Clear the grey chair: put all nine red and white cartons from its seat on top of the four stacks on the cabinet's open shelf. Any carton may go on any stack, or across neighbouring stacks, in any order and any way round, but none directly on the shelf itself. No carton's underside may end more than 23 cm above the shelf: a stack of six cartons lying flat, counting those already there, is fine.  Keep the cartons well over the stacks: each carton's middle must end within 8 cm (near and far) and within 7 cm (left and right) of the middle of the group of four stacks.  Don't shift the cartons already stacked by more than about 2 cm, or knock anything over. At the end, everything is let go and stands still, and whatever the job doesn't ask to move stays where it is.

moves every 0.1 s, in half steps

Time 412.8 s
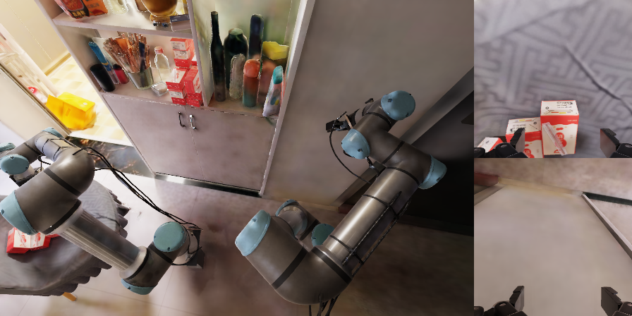C556 R602657390500587549400498503087 L274736337514589458597496524086

L499504497
L499502497
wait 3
L503516491
L506532483499498502500
L511564466497496503500
L518590453496496505500
L520600448496496505500
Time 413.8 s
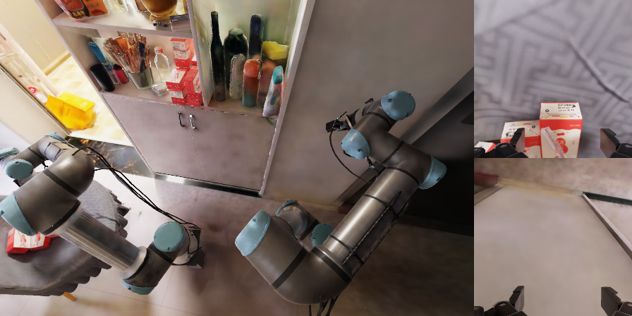C556 R602657390500587549400498503087 L275742333514589457597497525086

L518602447
L515584456
L511568466
L508544477
L504528487
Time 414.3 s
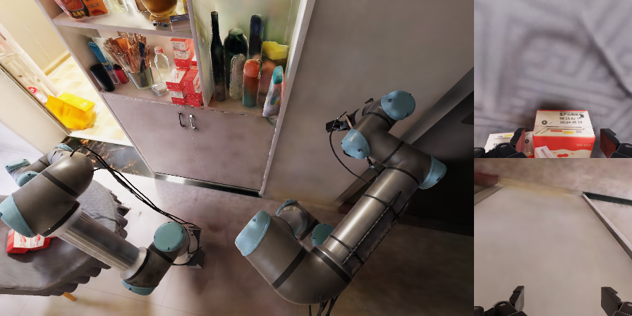C556 R602657390500587549400498503087 L277754327513589456597499526086

L504516493500500500460
L503508497500500500460
L503506497500500500460
L501504498
L501502498500500500460
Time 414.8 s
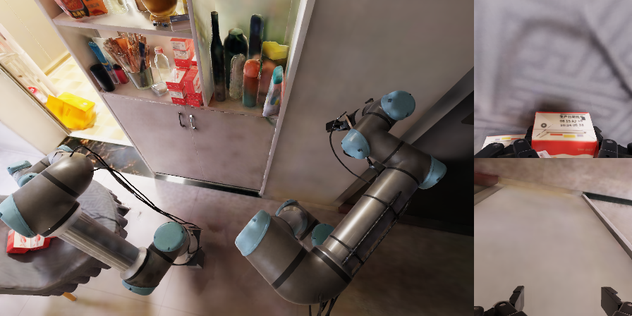C556 R602657390500587549400498503087 L277755327513589456597499526062

L501502498500500500460
L503496499500500500460
L503494499500500500460
L502494501500500500460
L502494501
L502494501
L500496500
L500496500
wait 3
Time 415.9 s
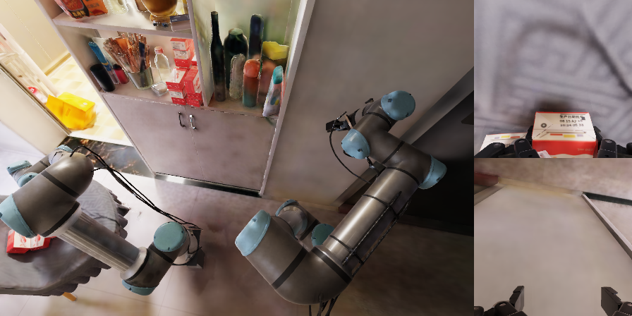C556 R602657390500587549400498503087 L278755326513589456597499526061

L500486500
L500476500
L500448500
L499422502
L499382502
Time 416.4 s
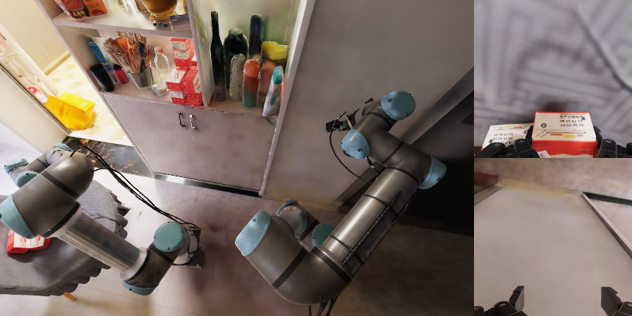C556 R602657390500587549400498503087 L278750326513589456597499526061

L499352502
L506332519504510499490
L513322538508520496490
L525332576513542492490
L538344608518560489490
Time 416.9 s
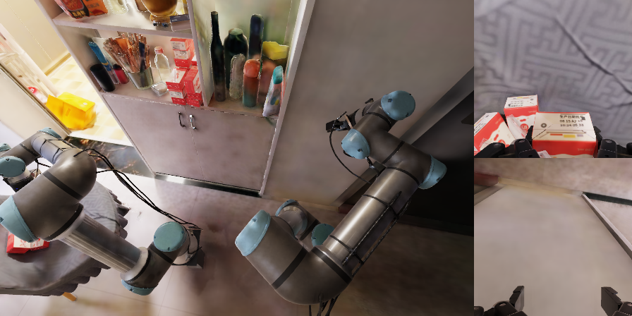C556 R602657390500587549400498503087 L279726331511590458598497518061

L551360637523578487490
L562372656528590486490
L574378664528598484490
L581382668528602484490
L589386664528606486490
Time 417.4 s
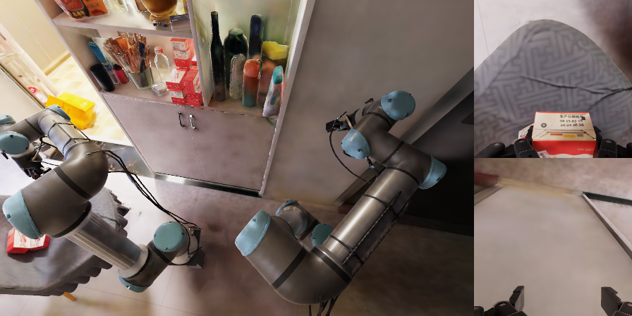C556 R602657390500587549400498503087 L288706353501595468595490472061

L596388661525606487490
L602388654525608489490
L609388648524608491490
L615388642523608493490
L620388635523608495490
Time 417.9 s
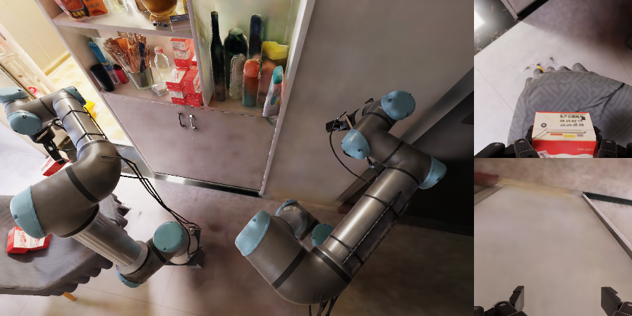C556 R602657390500587549400498503087 L303689376492598483565492424061

L626388628522608497490
L630390621520608498490
L635390613519608500490
L638390605519608500490
L643392596520608503490
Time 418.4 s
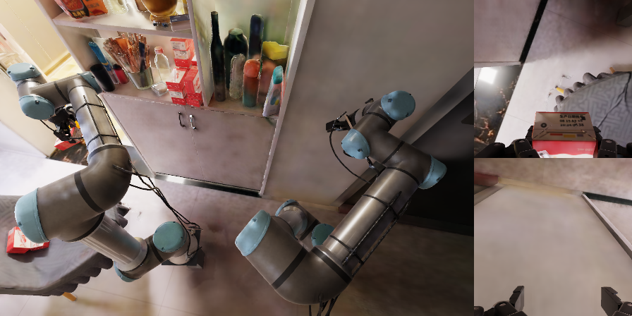C556 R602657390500587549400498503087 L323672394488599499514501401061

L645392589520608504490
L648392581521608507490
L651392573520608509490
L654392564522608511490
L654394558521608513490
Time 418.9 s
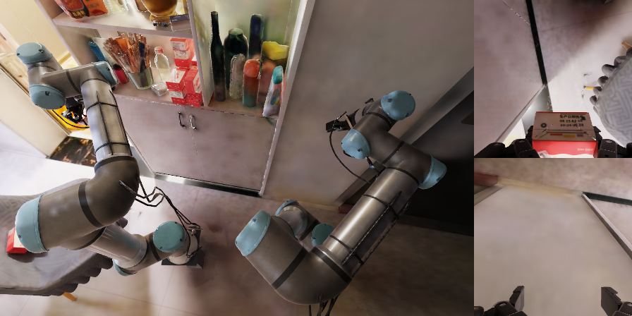C556 R602657390500587549400498503087 L345656406489598517459511410061

L655394547522608516490
L657396540522608518490
L656396531523606518490
L657398523523606520490
L657398515525606521490
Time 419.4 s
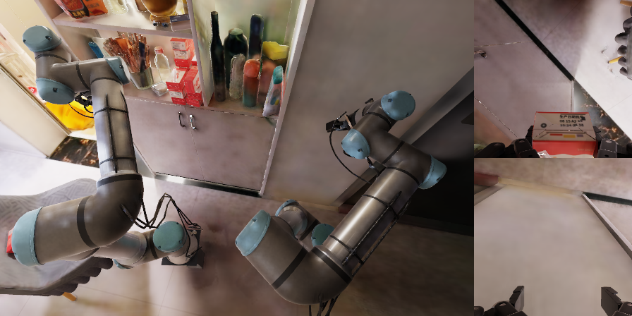C556 R602657390500587549400498503087 L368640411494594533416513447061

L656400508526606523490
L656404501526600523490
L654408499526596523490
L655422503523584520490
L655434510520572517490
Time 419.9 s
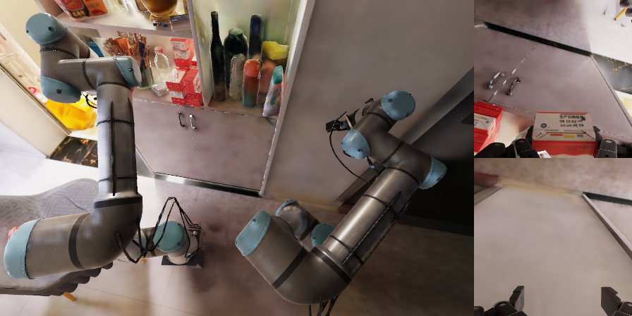C556 R602657390500587549400498503087 L389627412503590545400507493061

L657452521515554513490
L658468532511538510490
L654482539508524507490
L649494546505514504490
L624498539502508501490
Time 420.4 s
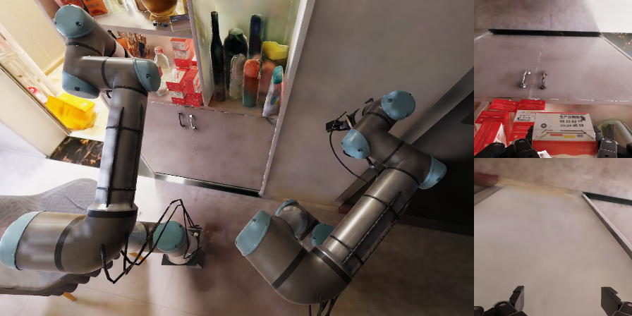C556 R602657390500587549400498503087 L414621417509587549401500517061

L599502533
L566502524
L540502518
L522500511
L512500508
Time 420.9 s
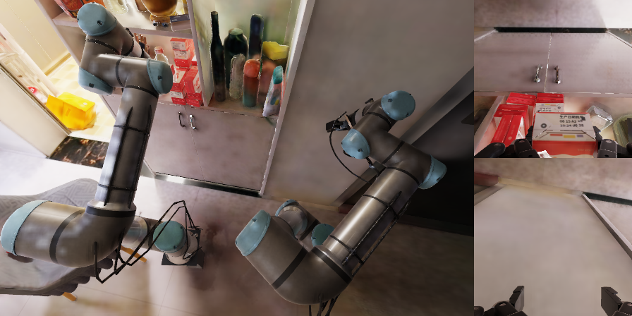C556 R602657390500587549400498503087 L424621420509587549402501518061

L507500504
L503500503
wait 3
L506504513
L511508523
L524514548
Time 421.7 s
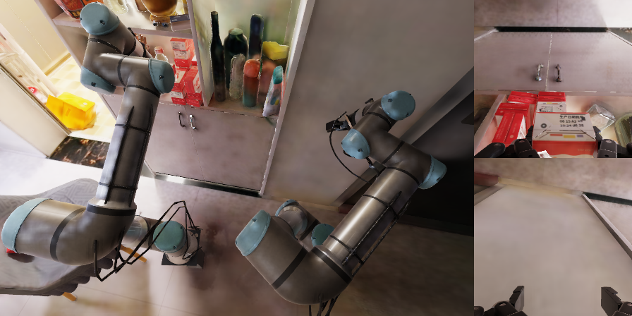C556 R602657390500587549400498503087 L425622421510587549402501518061

L534518570
L537520592
L536520607
L530522601
L524522592
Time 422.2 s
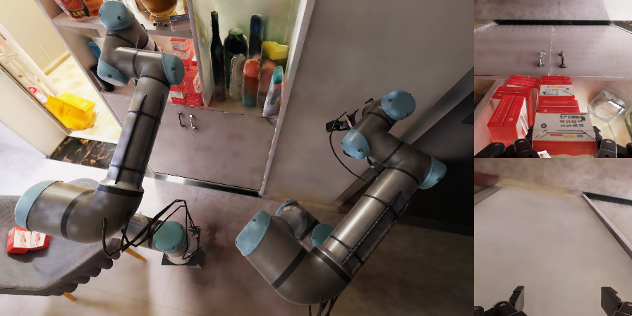C556 R602657390500587549400498503087 L430624433510587549402501518061

L516528566
L511530544
L506528525
L503524511
L503518505
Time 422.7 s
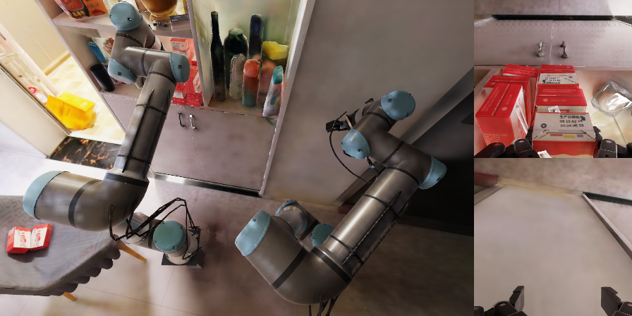C556 R602657390500587549400498503087 L432628441510587549402501518061

L501512503
L500508500
L500504500
hold
hold
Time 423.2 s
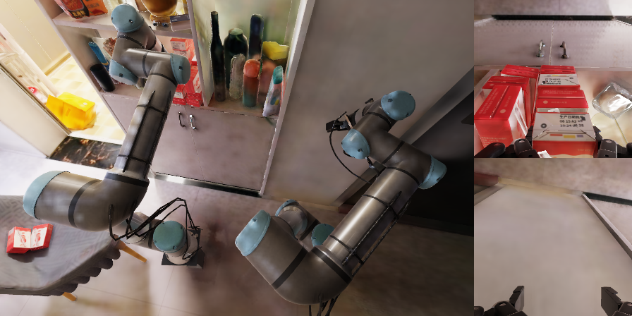C556 R602657390500587549400498503087 L432629441510587549402501518061

L500502500499500502514
L500502500499500502512
L500502500499500502512
L498502499500500500512
L498500499500500500512
